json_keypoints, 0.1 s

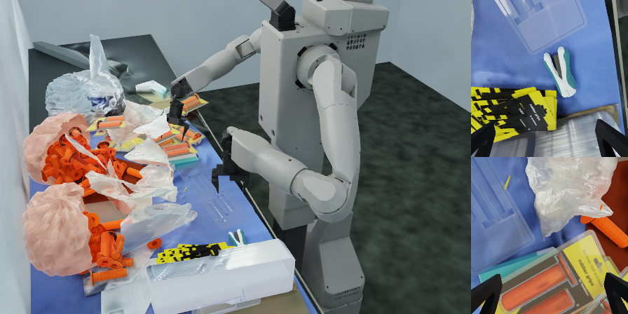R 446 -341 191, 28 29 -92, 93 -33 18, 89. L 342 160 237, 1 3 -100, -94 34 0, 89. Base. Head 0 44. Camera 781 1454 1316, -28 -78 -56, -94 33 0
{"right": {"points": [412.7, -375.3, 300.8, 395.3, -322.9, 181.1, 496.6, -358.8, 200.5]}, "left": {"points": [339.9, 156.0, 356.6, 290.3, 178.8, 236.7, 392.7, 141.6, 236.7]}, "base": [0.0, 0.0, 0.000], "head": [0.000, 0.774]}

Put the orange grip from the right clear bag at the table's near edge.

{"right": {"points": [412.8, -375.2, 300.8, 395.3, -323.0, 181.1, 496.6, -358.7, 200.4]}, "left": {"points": [339.8, 155.9, 356.5, 290.1, 178.7, 236.6, 392.5, 141.5, 236.6]}, "base": [10.2, 0.9, 0.000]}
